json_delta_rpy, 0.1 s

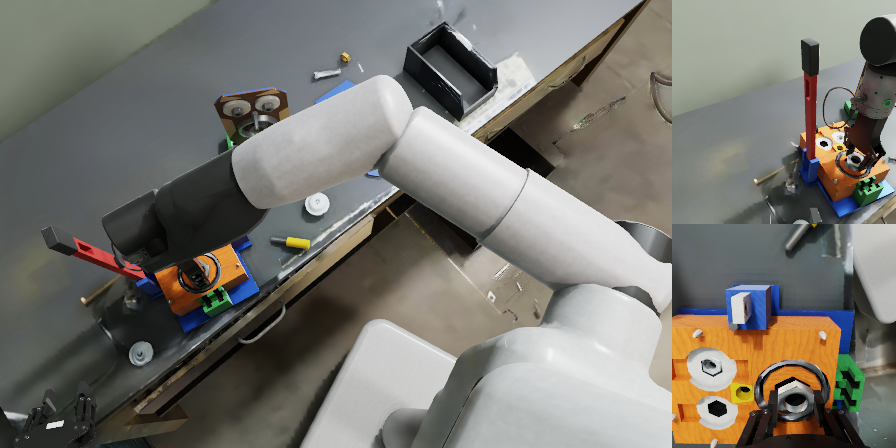R 505 -47 83, 0 0 -100, -86 50 0, 32. L 508 194 230, 56 -66 -50, -76 -65 0, 38. Camera 193 22 965, 16 -28 -95, -87 -49 0

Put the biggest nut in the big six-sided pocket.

{"right": {"position": {"x": 1.5, "y": -0.3, "z": -0.7}, "grip": 0.01}}
